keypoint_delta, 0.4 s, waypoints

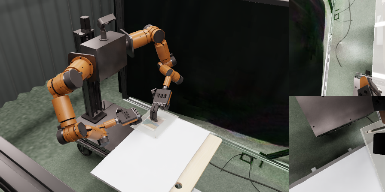R -77 1308 1561, 17 95 28, -97 12 19, 0, tips -94 -89 131, -86 -94 128, -43 -76 100, -37 -90 42, -19 -109 34. L 130 1319 1742, 16 91 39, 25 35 -90, 151, tips -95 46 167, -185 204 102, -161 229 98, -37 91 43, -18 109 35. Camera 1351, 0 56 83, 100 0 0

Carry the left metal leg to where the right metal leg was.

R500502498500500501500500501t500500500i500500501m500500500r500500500l500500500 L500500500t500500500i500500500m500500500r500500500l500500500
